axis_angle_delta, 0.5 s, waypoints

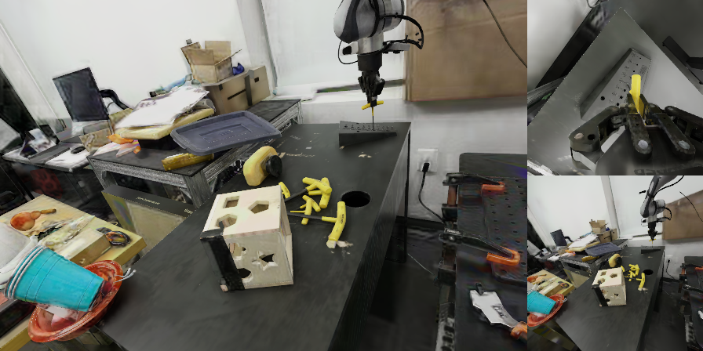R 440 -451 122, -2 -2 -100, -65 76 0, 13. Camera 236 539 440, 53 -71 -47, -85 -48 -22

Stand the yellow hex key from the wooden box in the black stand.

position: 0.0 0.0 0.1; rotation: 0.19 -0.68 -0.71 0.2; gripper: 5.4
